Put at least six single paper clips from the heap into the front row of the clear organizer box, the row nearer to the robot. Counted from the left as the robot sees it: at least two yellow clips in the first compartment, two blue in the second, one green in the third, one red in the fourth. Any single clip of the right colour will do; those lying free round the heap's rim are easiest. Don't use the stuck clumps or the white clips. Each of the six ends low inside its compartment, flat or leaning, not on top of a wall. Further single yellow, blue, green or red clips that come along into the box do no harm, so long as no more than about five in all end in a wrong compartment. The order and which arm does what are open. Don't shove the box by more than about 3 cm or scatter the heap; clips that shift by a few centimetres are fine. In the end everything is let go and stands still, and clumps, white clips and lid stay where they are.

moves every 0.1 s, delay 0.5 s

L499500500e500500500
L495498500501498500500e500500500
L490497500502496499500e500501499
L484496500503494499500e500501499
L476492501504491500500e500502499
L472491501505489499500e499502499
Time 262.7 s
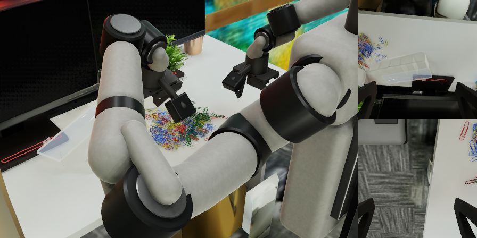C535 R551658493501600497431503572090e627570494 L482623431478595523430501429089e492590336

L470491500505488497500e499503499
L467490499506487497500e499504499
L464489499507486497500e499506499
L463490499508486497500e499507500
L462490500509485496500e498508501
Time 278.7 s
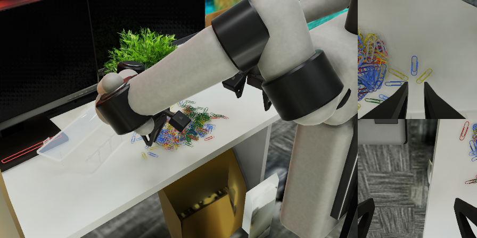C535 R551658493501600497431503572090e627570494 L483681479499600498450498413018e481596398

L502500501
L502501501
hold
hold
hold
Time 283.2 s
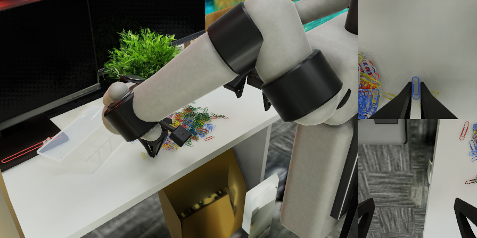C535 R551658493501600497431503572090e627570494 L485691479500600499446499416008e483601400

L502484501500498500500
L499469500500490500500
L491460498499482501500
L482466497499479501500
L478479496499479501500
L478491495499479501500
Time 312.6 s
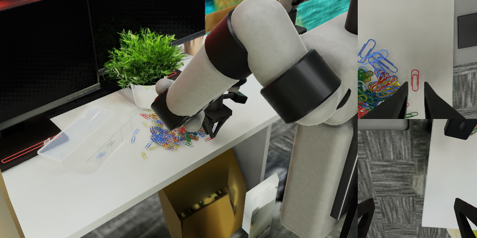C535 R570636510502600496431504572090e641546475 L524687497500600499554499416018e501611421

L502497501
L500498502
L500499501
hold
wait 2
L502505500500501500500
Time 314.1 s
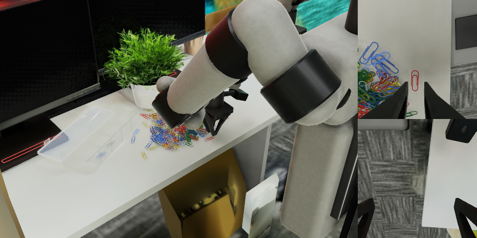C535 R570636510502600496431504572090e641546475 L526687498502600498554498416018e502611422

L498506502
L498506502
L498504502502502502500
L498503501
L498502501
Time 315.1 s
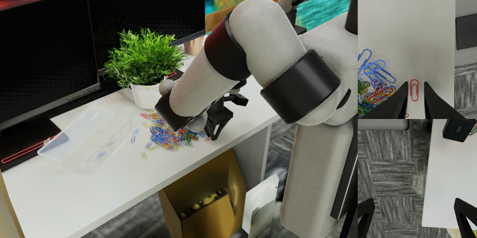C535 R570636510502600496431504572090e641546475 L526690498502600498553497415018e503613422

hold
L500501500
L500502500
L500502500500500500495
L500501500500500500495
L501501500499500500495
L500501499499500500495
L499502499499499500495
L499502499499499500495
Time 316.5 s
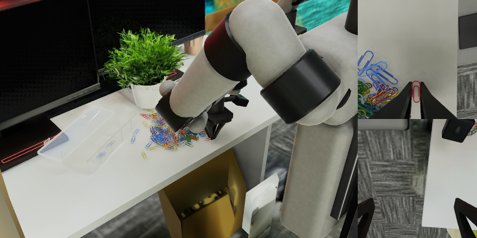C535 R570636510502600496431504572090e641546475 L526691498500600499551499414008e503613422

L499483499
L490468500502496501500
L480458501503493501500
L468469501503493501500
L461482501502493501500
L463491498501493501500
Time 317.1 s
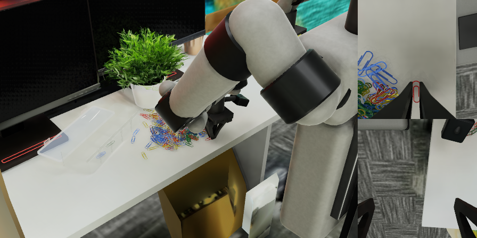C535 R570636510502600496431504572090e641546475 L526689498500600500551500414008e501612421

L467495499502495501500
L466495502503495501500
L466496503504495501500
L465498502503495501500
L464500501503494501500
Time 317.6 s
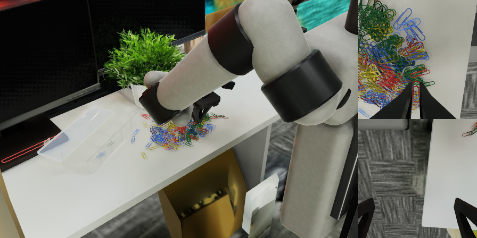C535 R570636510502600496431504572090e641546475 L512677498497600505560506420008e495606418

L465500501503494501500
L463500500503494501500
L462500501503494501500
L464500500502494501500
L464500500502495501500
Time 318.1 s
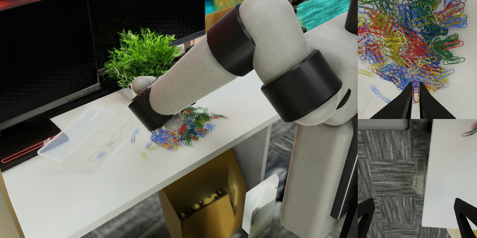C535 R570636510502600496431504572090e641546475 L496675500494599511565512425008e491606413

L465500501503495501500
L466499501503494501500
L479501499501496500500
L484500500501497500500
L483499501502497501500
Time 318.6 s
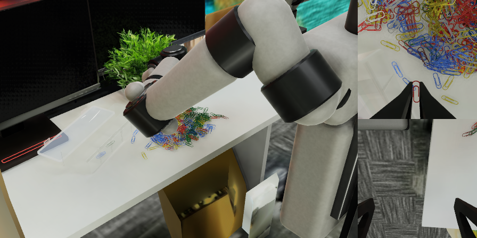C535 R570636510502600496431504572090e641546475 L479676501491598515570517431008e489606411

L482498501502497501500
L486498501
L487498501501498500500
L488498501501497501500
L490498502
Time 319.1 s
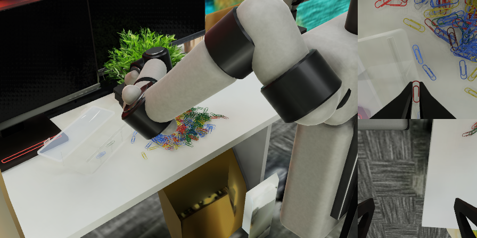C535 R570636510502600496431504572090e641546475 L468676501488598518574520436008e488607410

L492498501501498500500
L492497502
L492497502
L493499501
L496497502
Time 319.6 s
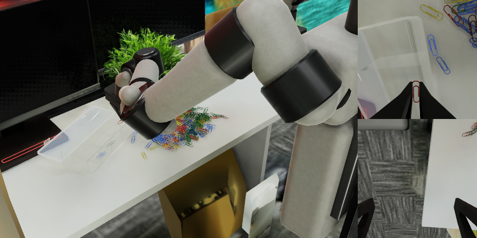C535 R570636510502600496431504572090e641546475 L463676501487598518575521438008e488607410

L498496503
L498496503
L498496502
L498496502
L498497501
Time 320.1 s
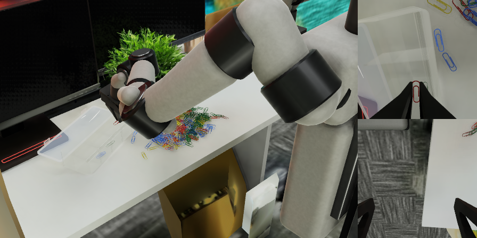C535 R570636510502600496431504572090e641546475 L461677501487597518576521438008e488607410

L499498501
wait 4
L499507503
L499514506
L500517507
L503519505
L501514503
L500509502
L501503502501500500514
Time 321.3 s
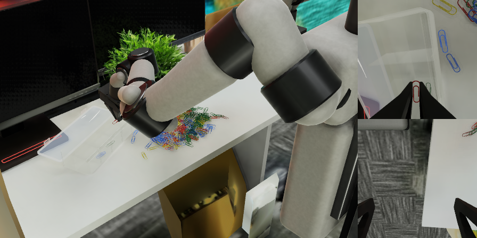C535 R570636510502600496431504572090e641546475 L459677503486597519576523439008e489607412

L502501501501500500505
L502494498
L502486499
L502480496499504500505
L503475495498509500506
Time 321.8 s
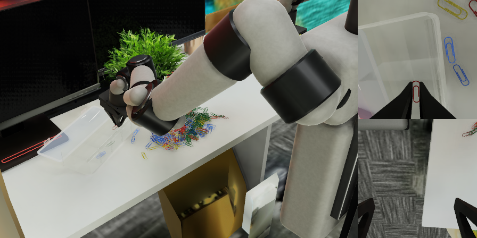C535 R570636510502600496431504572090e641546475 L459683504486597519576523439012e491609414

L504481493497515500500
L505490491497519500500
L508500487496520500500
L510503486495520500500
L511503486495520500500
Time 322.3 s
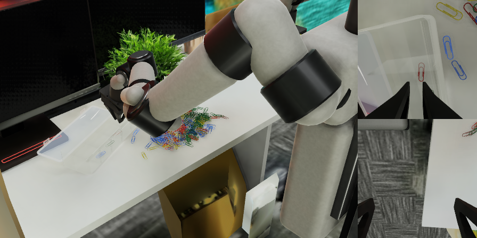C535 R570636510502600496431504572090e641546475 L460676504487597520573524435017e489607411

L510499488496520500500
L509500488496520500500
L510502487496520500500
L511502486496520501500
L510501486496521501500
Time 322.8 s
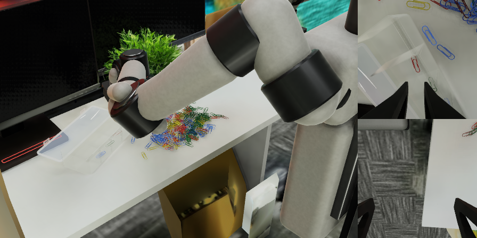C535 R570636510502600496431504572090e641546475 L462674500491598520546521414018e484602404

L508500487496521501500
L506500487496520502500
L505502485495520502500
L505503484495520502500
L505503485495519502500
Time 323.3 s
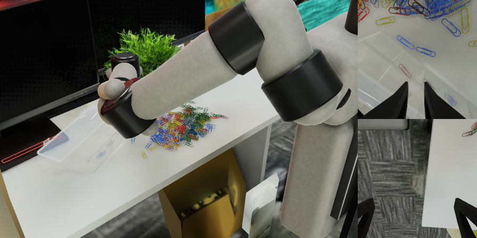C535 R570636510502600496431504572090e641546475 L467673496497598518512518402018e481598400

L506502486496519502500
L506502487496520502500
L506502487496520502500
L506502488497520502500
L510501490497521501500
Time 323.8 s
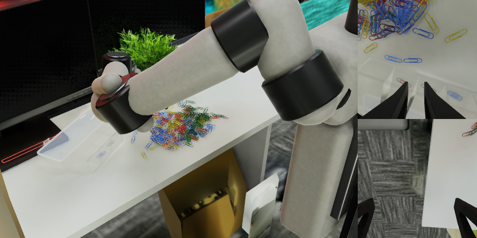C535 R570636510502600496431504572090e641546475 L471673491501599514477514404018e480595399

L509501490497520501500
L508500490497520501500
L508503490497520501500
L509505490497520501500
L508514492497519501500
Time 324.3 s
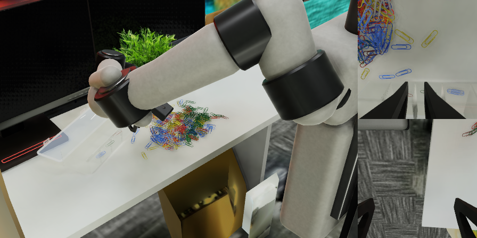C535 R570636510502600496431504572090e641546475 L474673485502600508444508417018e480593400

L506519494497516501500
L506519496498512500500
L506517497498510499500
L503514499499508499500
L503511499499506499500
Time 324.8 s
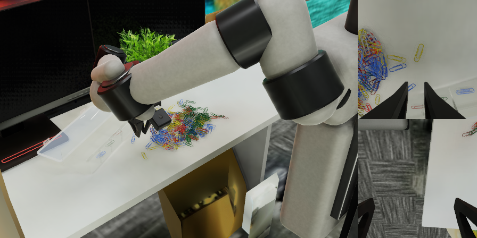C535 R570636510502600496431504572090e641546475 L477675480500600503419502442018e481593403

L505510498499505499500
L503509498499505500500
L502508499499504500500
L503507499499504499500
L503507498499504499500
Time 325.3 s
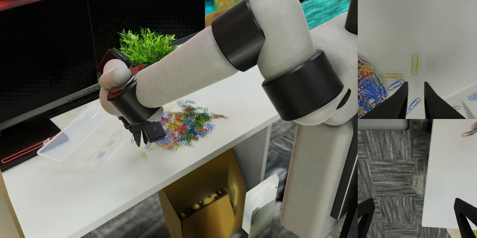C535 R570636510502600496431504572090e641546475 L478682480500600501410500456018e484597408

L503506498499503499500e503497506
L502504498e502495505
L500502499
L498498503
L499499502
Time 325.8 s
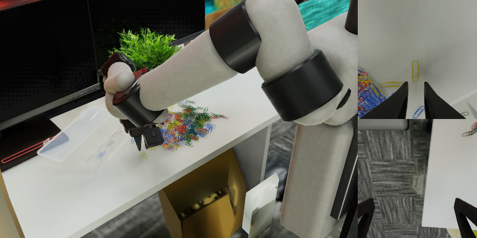C535 R570636510502600496431504572090e641546475 L478685480499600500407499463018e486600410

hold
hold
hold
hold
hold
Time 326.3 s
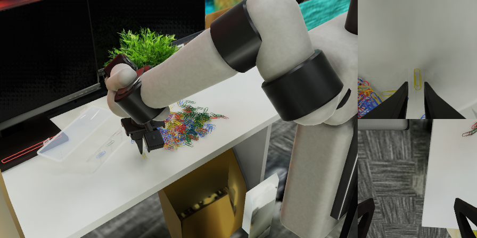C535 R570636510502600496431504572090e641546475 L479687479501600499407500464018e486599411

L500504500
L500507499
L501508499
L502508499
L502506500
L502505500
L502506501e502498504
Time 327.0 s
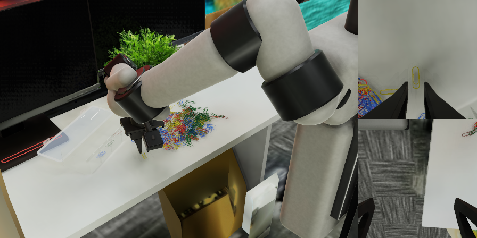C535 R570636510502600496431504572090e641546475 L478687479499600499407499464018e486599411

L502506500e502497504
L501504498
hold
L501502499
L501502499
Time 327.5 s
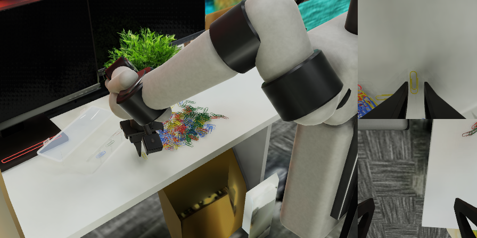C535 R570636510502600496431504572090e641546475 L478690479501600500407501463018e487600412

L501502499
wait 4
L500501500
L500501500500500500495
L500501500500500500495
L500501500500500500495
L501501501500500500495
L502501501500500500495
L502501500500500499495
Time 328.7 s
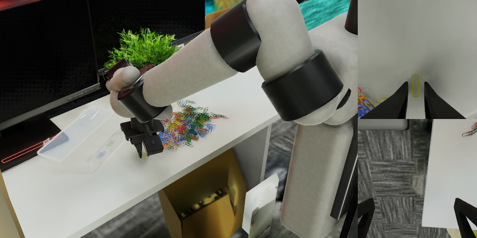C535 R570636510502600496431504572090e641546475 L478691479500600499407500464017e487599412

L502501499500500499495
L502501500500500499495
L502501500500500499495
L502492500500499499507
L502483499
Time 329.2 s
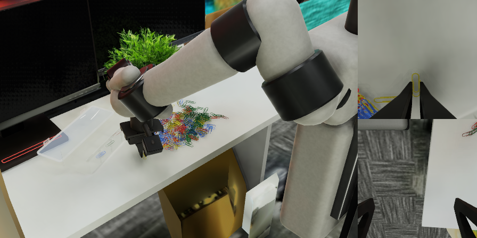C535 R570636510502600496431504572090e641546475 L478691479499600499407499464008e487599413

L498468499500491500500
L489456499500484501500
L483462498501481502500
L481475495500481502500
L483489492499481501500
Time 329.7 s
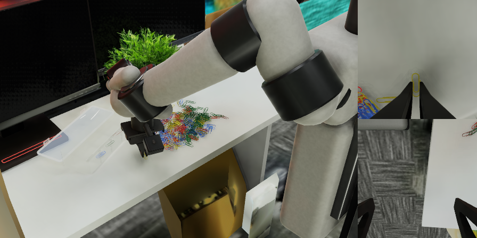C535 R570636510502600496431504572090e641546475 L480690479502600499407501463008e486597411

L485496493499481500500
L487497494500481500500
L488497495500481500500
L487497494499482500500
L486497494499481500500
